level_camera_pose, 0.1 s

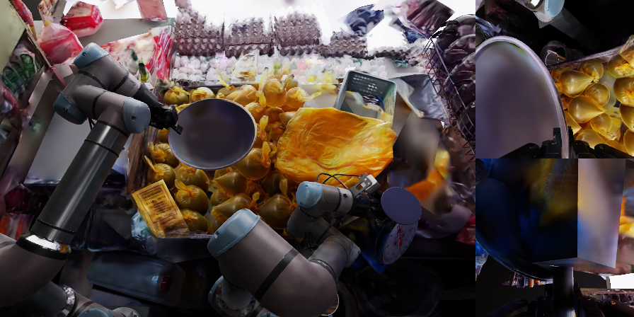R 449 903 335, 94 34 -6, 6 0 100, 24. L -220 729 545, 56 82 -14, -80 57 16, 8. Camera 1075, -4 86 51, 100 5 0
R612726334594534494506500600024 L445682386556582486420557516008

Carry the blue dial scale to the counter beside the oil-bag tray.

R611728335594534495506500600000 L445682386556582486420557516000
